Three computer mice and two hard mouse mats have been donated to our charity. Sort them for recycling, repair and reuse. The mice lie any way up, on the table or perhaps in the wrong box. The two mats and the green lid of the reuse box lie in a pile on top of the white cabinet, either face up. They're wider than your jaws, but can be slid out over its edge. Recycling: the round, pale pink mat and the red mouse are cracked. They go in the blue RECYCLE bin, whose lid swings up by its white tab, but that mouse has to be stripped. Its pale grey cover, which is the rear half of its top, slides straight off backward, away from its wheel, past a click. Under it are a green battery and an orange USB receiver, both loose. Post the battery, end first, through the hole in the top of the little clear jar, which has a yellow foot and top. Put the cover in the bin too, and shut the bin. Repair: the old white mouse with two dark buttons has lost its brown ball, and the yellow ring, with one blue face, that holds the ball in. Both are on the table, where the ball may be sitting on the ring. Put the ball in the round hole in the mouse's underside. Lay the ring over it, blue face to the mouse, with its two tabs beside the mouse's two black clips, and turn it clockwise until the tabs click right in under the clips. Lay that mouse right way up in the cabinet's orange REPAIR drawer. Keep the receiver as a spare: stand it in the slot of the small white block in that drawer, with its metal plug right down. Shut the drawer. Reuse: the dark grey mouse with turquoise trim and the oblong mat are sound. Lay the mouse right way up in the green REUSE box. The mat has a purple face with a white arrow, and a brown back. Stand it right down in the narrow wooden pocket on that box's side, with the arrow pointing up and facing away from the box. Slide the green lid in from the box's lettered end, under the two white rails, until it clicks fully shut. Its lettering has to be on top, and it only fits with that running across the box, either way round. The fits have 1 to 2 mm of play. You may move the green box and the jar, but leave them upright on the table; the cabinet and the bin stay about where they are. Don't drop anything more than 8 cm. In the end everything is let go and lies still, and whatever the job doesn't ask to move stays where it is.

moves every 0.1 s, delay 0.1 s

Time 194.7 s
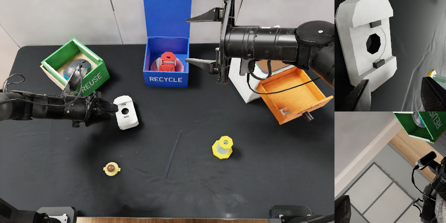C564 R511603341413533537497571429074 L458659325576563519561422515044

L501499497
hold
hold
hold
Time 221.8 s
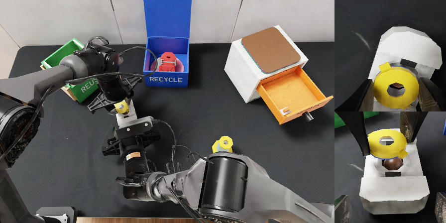C564 R467672323474546585595499530075 L462666334501600498579500562039

R497506505
R497506506
R497506508
R498506507
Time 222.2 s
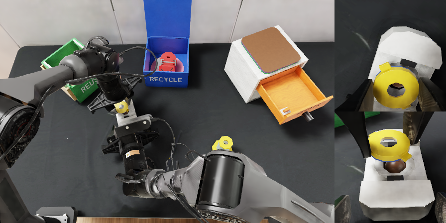C564 R466673324474546585595499530075 L462666334501600498579500562039

R499505505
R499504502
R499504501
R499503501
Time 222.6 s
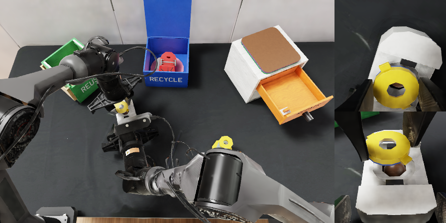C564 R466673325474546585595498530075 L462666334501600498579500562039

R499503500
R500503500
hold
hold
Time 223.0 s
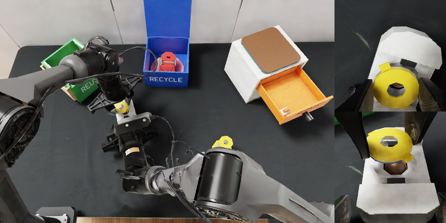C564 R466674325473547584595499531075 L462666334501600498579500562039

hold
hold
R500500500500500501460
R500500500500500501460
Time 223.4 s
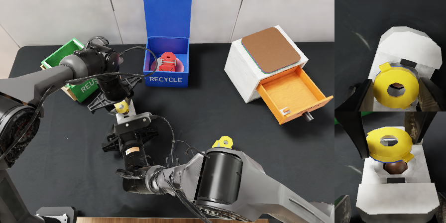C564 R466674325473547584595499531067 L462666334501600498579500562039

R500500500500500500460
R501500500500500500460
R501500500500500500460
hold
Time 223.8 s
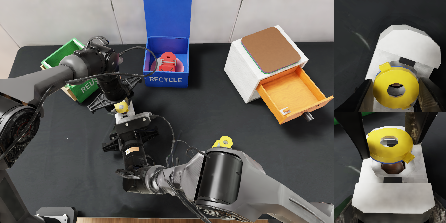C564 R466674326473547584595499531060 L462666334501600498579500562039

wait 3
L501502500500501501490
L502504499
L503506499501502501490
L503508499
L501507499
L499505500
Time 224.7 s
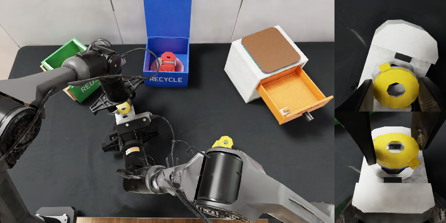C564 R466674326473547584595499531060 L464667334501600499580499561039

L498504500
L498504500
L498504501
L498504501
L498503500
L499502500
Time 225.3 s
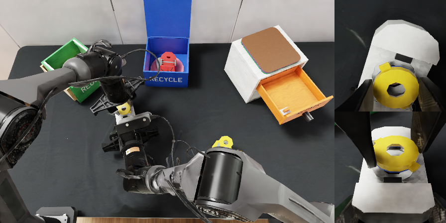C564 R466674326473547584595499531060 L463667334500600499580500560039

hold
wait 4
L500501500
L499501500
hold
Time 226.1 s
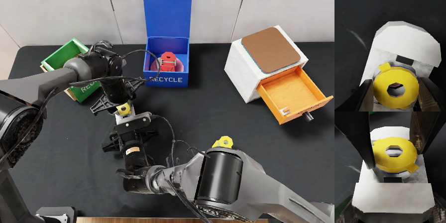C564 R466674326473547584595499531060 L463668334500600499580500560039

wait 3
L499503501
L499505501
L499506501
L499507500
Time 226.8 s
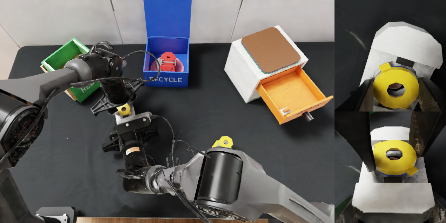C564 R466674326473547584595499531060 L463669334500600499580500560039

L499505500
L499502501
hold
hold
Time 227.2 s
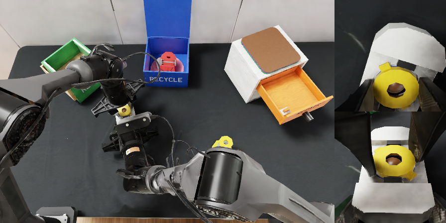C564 R466674326473547584595499531060 L463670334500600499580500560039

L499500500500501500514
L499500500500500500508
hold
hold
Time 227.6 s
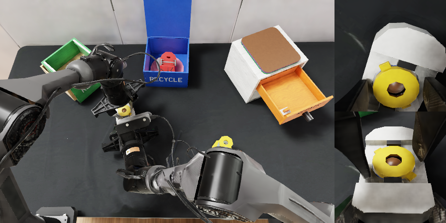C564 R466674326473547584595499531060 L463670334500600499580500560047

hold
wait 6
L500500500500500500492
L500501500500500500492
L500501500500501500485
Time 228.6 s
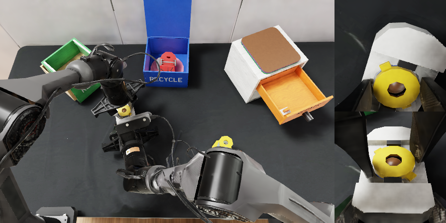C564 R466674326473547584595499531060 L463670333500600499580500560041

L500501500500500500485
L500501500500500500485
L500501500500500500492
L500501500500500500492
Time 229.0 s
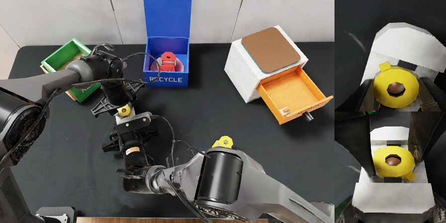C564 R466674326473547584595499531060 L463670333500600499580500560039

L500501501500500500492
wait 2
L500501500500505500490
L501501500500511500490
L501501500500515500490
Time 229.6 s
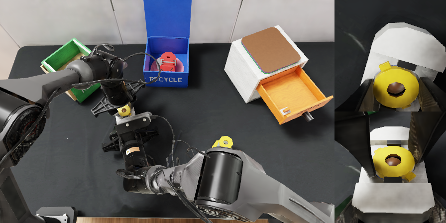C564 R466674326473547584595499531060 L463670334500600499582500558039

L500501500500516500490
L500501500500516500490
L500501500500517500490
L500501500500517500490
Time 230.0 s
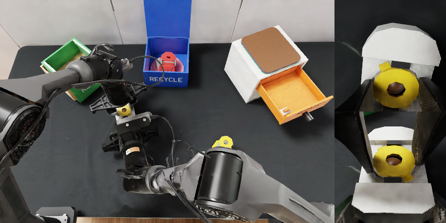C564 R466674326473547584595499531060 L463670334500600500590500543039

L500501499500517500490
L500501499500517500490
L500501499500517500490
L500501499500516500490
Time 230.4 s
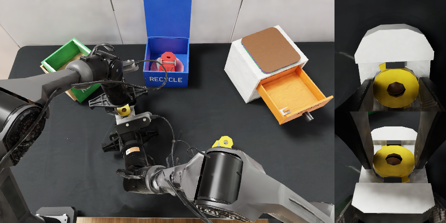C564 R466674326473547584595499531060 L463670334500600500597500525039

L500501499499516500490
L500501499499517500490
L500501499500517500490
L500501499500516500490
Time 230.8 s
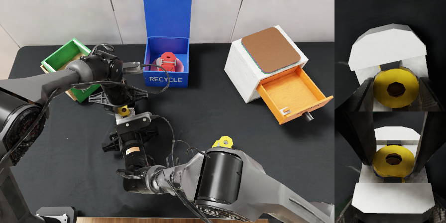C564 R466674326473547584595499531060 L463670334499600500600501504039

L500501499500516500490
L500501499499517500490
L500501499499517500490
L500501499500516500490
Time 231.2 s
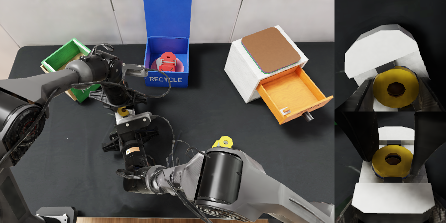C564 R466674326473547584595499531060 L463670334499600500599501488039

L500501499500517500490
L500501499500517501490
L500501499500515501490
L500501499500513501490
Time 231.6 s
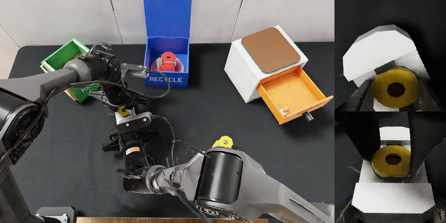C564 R466674326473547584595500531060 L463670334501600499599499483038

L499501499500513501490
L499501499500513502490
L499501499500513502490
L499501499500512501490
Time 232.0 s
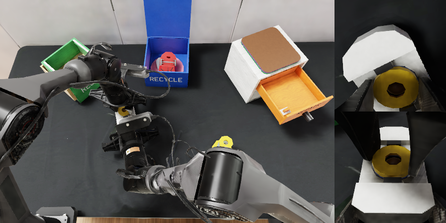C564 R466674326473547584595500531060 L463670334501600499598499482038

R499500500500500500517 L500501499500511501514
R499500500500500499517 L499501499500511501508
R499500500500500500513 L499500498499503501500
L501499499499493499500
